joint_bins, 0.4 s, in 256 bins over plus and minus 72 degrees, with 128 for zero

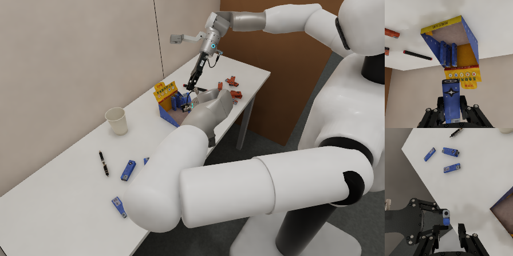R joints 100 27 -98 -61 100 57 40, 507 21 240, -10 76 -65, 66 -44 -61, 29. L joints -103 51 109 -120 66 -12 -40, 477 62 196, 66 -43 -62, 48 87 -9, 25. Camera 64 535 750, 44 -51 -74, -77 -64 -1

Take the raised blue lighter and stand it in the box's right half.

129 124 121 128 136 122 124 106 128 128 128 128 128 128 128 0
